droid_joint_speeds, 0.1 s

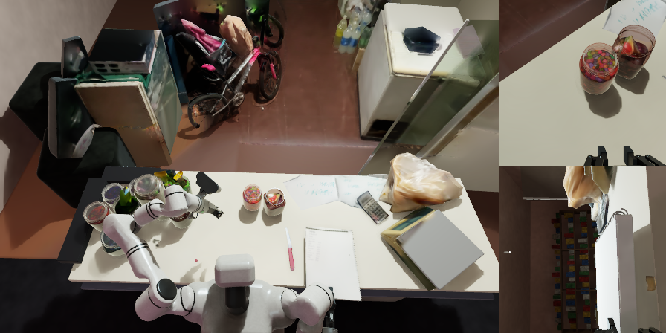R joints -58 127 -63 -49 -40 -99 131, 98 -363 51, 99 -13 0, 0 1 -100, 16. L joints -67 -64 98 106 90 99 -209, 359 99 221, 31 -29 -90, -67 -74 0, 25. Camera -149 -31 1302, 56 0 -83, 2 -100 1

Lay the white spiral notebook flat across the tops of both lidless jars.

[-0.04, -0.04, -0.05, -0.06, 0.09, 0.04, 0.02, 1.00, 0.00, 0.00, 0.00, 0.00, 0.00, 0.00, 0.00, 0.58]
